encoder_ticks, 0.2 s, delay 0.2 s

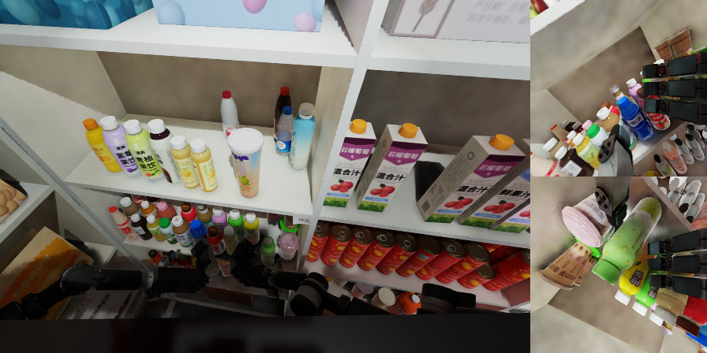R joints 113 -88 -139 -51 -145 -22 66, 423 -17 85, 90 -41 -11, -42 -91 -2, 74, tips -112 -55 137, -129 -137 139, -105 -157 137, -80 -176 129. L joints -52 -62 95 -112 118 -42 -19, 387 278 187, 97 25 -8, 25 -97 0, 54, tips -110 61 134, -116 122 135, -92 142 135, -67 159 128. Torso joints 356. Base. Camera 40 0 951, 68 -1 -74, -1 -100 0
3330,1048,464,1466,403,1799,2800,74,-112,-55,137,-129,-137,139,-105,-157,137,-80,-176,129,1457,1340,3131,777,3391,1565,1832,54,-110,61,134,-116,122,135,-92,142,135,-67,159,128,356,0,0,2048

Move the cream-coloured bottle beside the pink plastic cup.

3336,1043,454,1491,417,1819,2794,73,-111,-55,137,-128,-136,139,-104,-156,137,-80,-176,129,1457,1340,3131,777,3391,1565,1832,53,-110,61,134,-116,122,135,-92,141,135,-67,159,128,356,0,0,2048
